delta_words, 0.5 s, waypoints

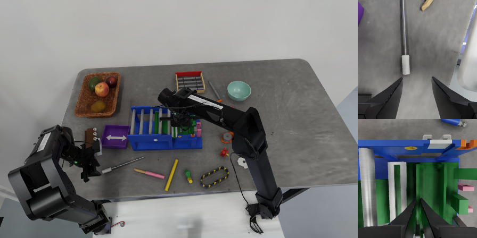R -2 770 498, 0 97 25, 100 -1 3, 5. L -338 797 303, 32 95 -5, 35 -16 -92, 40. Camera 865, -1 82 57, 100 1 0

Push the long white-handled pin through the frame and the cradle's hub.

R right 0 tipaway 0 close 5 L left 15 down 3 near 2 tipaway 11 ccw 2 tipright 18 open 1
